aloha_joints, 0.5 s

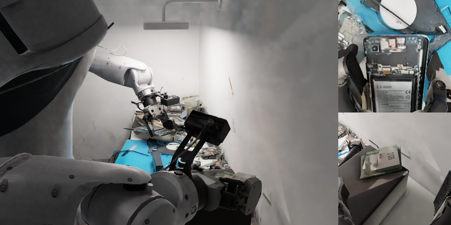R joints -143 -85 127 -131 -65 -38 -1, 254 -343 193, 94 25 -25, 26 -97 -1, 121. L joints 39 -43 -27 -75 50 -51 -25, 439 206 46, 10 -56 -82, -98 -22 3, 85. Camera -85 -668 483, 51 80 -33, 84 -54 0
[0.687, -0.750, -0.474, -1.303, 0.864, -0.887, -0.440, 0.71, -2.497, -1.486, 2.216, -2.284, -1.128, -0.660, -0.015, 1.00]

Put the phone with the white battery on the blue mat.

[0.682, -0.741, -0.478, -1.320, 0.853, -0.882, -0.449, 0.49, -2.497, -1.486, 2.216, -2.284, -1.128, -0.660, -0.015, 1.00]
